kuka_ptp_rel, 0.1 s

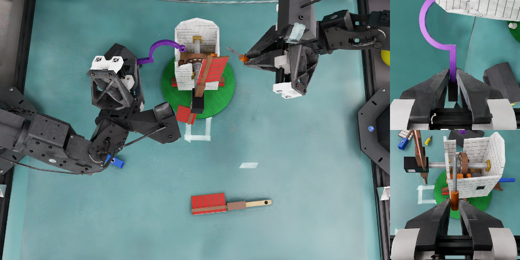R joints -20 -19 41 30 24 -37, 90 -96 216, 6 77 -64, 100 -8 0, 9. L joints -17 3 30 67 81 -46, 86 116 195, 90 -19 -40, -43 -13 -89, 8. Camera -165 -11 786, 22 2 -98, 1 -100 -2

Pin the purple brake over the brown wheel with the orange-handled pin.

R: PTP_REL {A1 -0.03, A2 0.03, A3 0.08, A4 0.34, A5 -0.05, A6 -0.34}
R: GRIP(0.0)
L: PTP_REL {A1 0.16, A2 0.92, A3 -0.34, A4 1.30, A5 0.09, A6 0.16}
L: GRIP(0.0)
